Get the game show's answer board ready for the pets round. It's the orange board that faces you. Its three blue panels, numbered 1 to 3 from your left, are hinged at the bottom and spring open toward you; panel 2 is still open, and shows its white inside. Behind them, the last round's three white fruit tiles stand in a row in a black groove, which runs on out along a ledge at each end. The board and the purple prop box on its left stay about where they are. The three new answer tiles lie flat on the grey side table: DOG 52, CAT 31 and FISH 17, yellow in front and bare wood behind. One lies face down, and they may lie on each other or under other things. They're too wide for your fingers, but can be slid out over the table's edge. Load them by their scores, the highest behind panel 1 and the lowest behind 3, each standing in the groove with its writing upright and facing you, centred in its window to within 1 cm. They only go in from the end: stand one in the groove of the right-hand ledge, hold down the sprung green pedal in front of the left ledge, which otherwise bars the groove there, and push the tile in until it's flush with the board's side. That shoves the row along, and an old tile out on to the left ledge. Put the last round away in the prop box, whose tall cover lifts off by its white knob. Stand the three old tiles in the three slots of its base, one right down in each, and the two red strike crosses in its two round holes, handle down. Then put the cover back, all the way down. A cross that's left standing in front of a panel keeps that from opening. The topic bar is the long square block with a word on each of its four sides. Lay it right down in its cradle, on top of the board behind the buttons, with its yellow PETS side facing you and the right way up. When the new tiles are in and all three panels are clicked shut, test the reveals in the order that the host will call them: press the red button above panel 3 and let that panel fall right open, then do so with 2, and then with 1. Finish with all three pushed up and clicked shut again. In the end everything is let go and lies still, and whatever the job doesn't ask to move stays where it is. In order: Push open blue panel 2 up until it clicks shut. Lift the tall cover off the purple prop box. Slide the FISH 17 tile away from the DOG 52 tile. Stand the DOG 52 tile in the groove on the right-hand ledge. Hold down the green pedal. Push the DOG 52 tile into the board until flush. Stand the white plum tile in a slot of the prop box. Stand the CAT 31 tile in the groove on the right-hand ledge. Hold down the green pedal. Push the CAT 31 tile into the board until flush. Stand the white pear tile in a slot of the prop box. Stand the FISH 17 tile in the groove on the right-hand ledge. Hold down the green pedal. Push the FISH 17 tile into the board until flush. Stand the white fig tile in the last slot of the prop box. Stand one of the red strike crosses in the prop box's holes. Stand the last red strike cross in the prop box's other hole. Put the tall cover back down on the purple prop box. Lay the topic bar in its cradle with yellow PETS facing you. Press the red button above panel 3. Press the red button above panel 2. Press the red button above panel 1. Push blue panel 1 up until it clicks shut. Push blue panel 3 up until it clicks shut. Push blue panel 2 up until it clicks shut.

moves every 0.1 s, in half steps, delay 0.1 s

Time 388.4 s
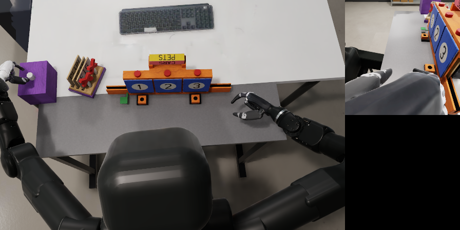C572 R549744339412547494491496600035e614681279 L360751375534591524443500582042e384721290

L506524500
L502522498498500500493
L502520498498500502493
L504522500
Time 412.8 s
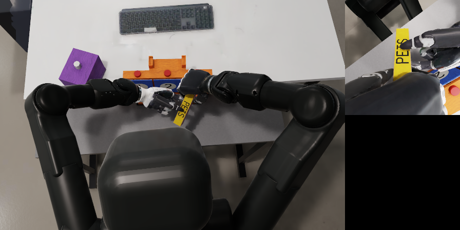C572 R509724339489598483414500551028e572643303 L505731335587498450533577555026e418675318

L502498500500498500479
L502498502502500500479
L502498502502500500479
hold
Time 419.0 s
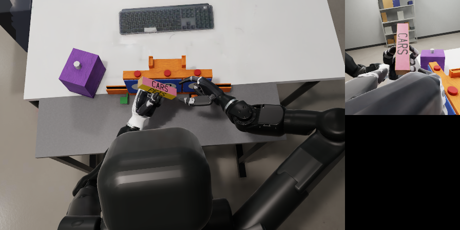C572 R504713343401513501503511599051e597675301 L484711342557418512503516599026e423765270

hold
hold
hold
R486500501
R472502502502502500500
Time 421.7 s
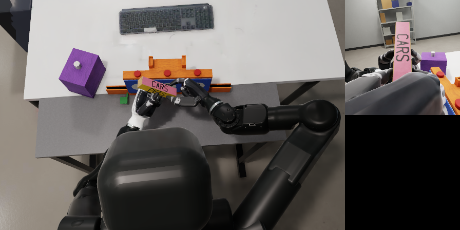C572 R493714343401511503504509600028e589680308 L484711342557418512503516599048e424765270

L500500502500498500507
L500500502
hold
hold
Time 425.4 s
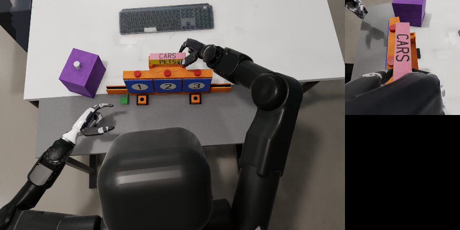C572 R502729380430571493501511599028e557659317 L443743329599505510489503599069e375738246

L485510493499502512500
L485510493501500512500
L489508493499500508500
L494504496
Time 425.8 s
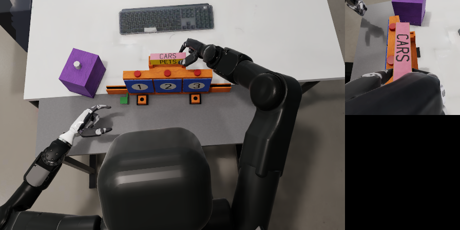C572 R502729380429570493500510599028e556658317 L441744328599511510490502599069e374736245

L496500498
hold
hold
hold
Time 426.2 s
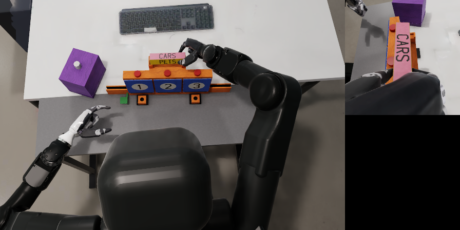C572 R502729380429570493500510599028e556658317 L440744328599512510490502599069e373735245

hold
hold
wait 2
R502510504
R504520506
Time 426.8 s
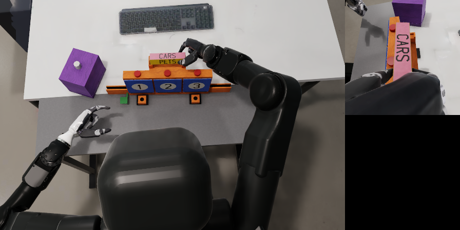C572 R501729380429570493500510599028e556658317 L440745328599512510490502599069e373735245

R507526511502502502490
R509532509
R509524507
R498514506
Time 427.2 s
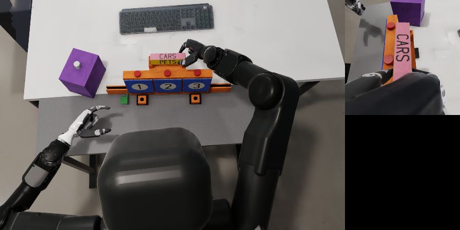C572 R502732381428569493500510599028e556661318 L440745328599512510490502599069e373735245

R492508505
R490508505
R495508508
R499510512
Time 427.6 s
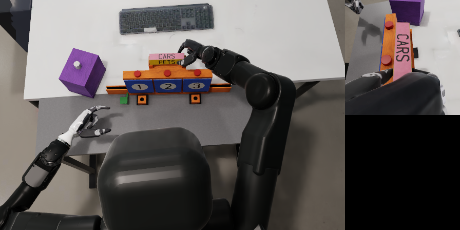C572 R501733382428569493500510600028e555662319 L440745328599512510490502599069e373735245

R504512506516500501490
R506514498532500503490
R506512496522502504490
R506508498
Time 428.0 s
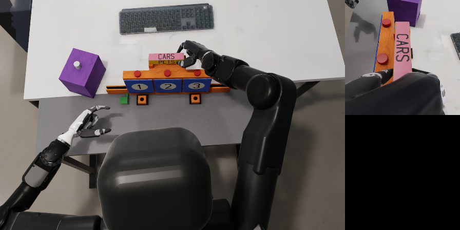C572 R500734383428569501499497600028e556663319 L440745328599512510490502599069e373735245

R504506500
R504506500
R504506500
R504504500
R502504500
R502504500
hold
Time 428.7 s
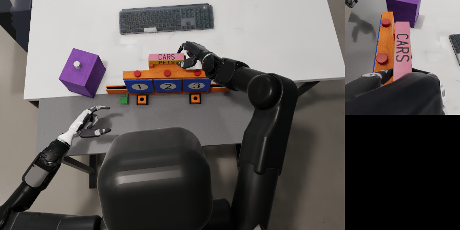C572 R500735382427568503500496600028e556664319 L440745328599512510490502599069e373735245

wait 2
R502502500498500500526
R502502500500500500526
R500500500500500500519
R498498498500500500505
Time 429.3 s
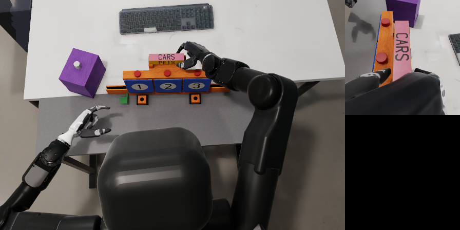C572 R501735383427568503500496600041e557664319 L440745328599512510490502599069e373735245

R498496500
R500496502
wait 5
R508472499
R516444497
R534432475496496498514
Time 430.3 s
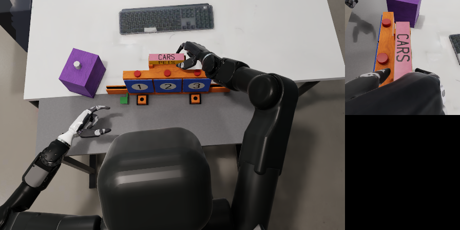C572 R501732382427569502499496600042e559661318 L440745328599512510490502599069e373735245

R550432456494492496514
R555466444492492493519e565462461
R552494446492492493515e565484469
R544512447490494497509
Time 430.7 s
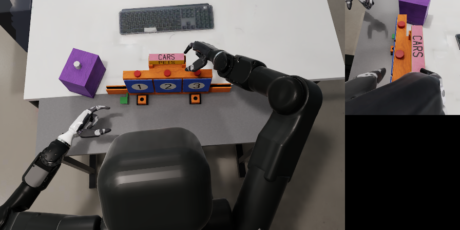C572 R510725372431572494493501600062e567654312 L440745328599512510490502599069e373735245

R540526451492494497507
R536534455492494495506
R533536460492496495505
R524528470494496498500
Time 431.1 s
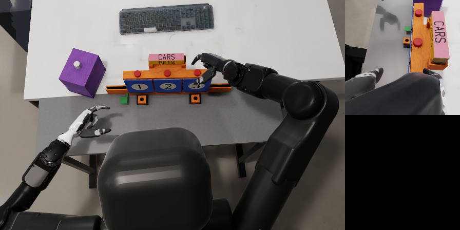C572 R516730364433573488488506599066e574654309 L440745328599512510490502599069e373735245

R516528481e524522498
R509530489e520526504
R509532491
R507528492
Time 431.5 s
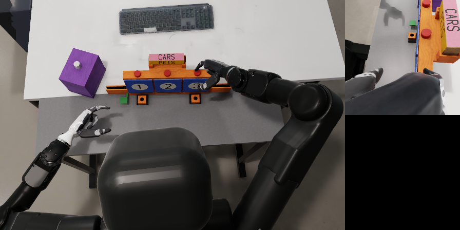C572 R518734362434574486487507599067e576656309 L440745328599512510490502599069e373735245

R504518496
R502516496
R500516498
R500520498
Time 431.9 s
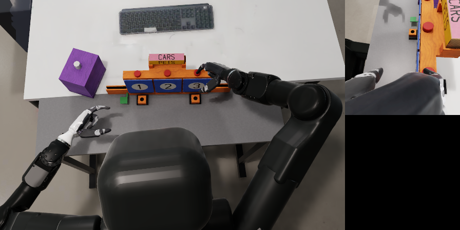C572 R519737361434574487488507599067e577659310 L440745328599512510490502599069e373735245

R500520498
R500516498
R500510498
R500508496
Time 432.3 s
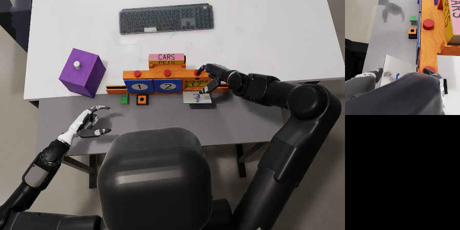C572 R519739361433573487488507599067e577660310 L440745328599512510490502599069e373735245

R500506498
R500506498
R500506498
R500504498
R500504498
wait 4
R494472500
R488442499
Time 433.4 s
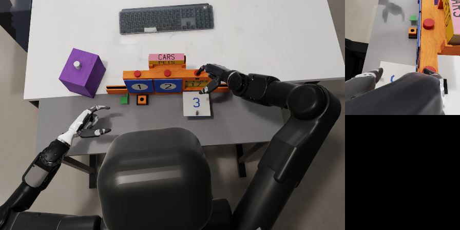C572 R519739361433573486488508599067e577659310 L440745328599512510490502599069e373735245

R460448499500504500500
R434468499502508500500
R418490496502508498500
R440494493
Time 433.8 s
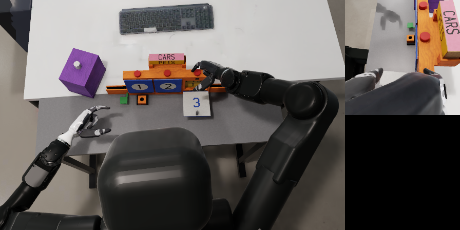C572 R512733361433573490494508599067e573656310 L440745328599512510490502599069e373735245

R442492495502502500500
R438490499502508500500e433480513
R434492499502508498500e423476512
R438490495502502498500
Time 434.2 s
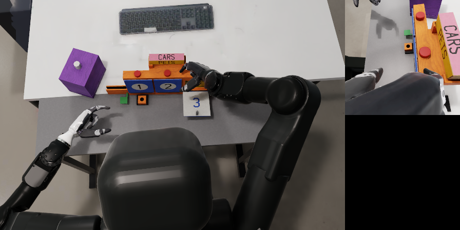C572 R499733361432573493500509600067e562655314 L440745328599512510490502599069e373735245

R454498498
R466510501502502500500
R476514504e463502507
R480514502e465502505
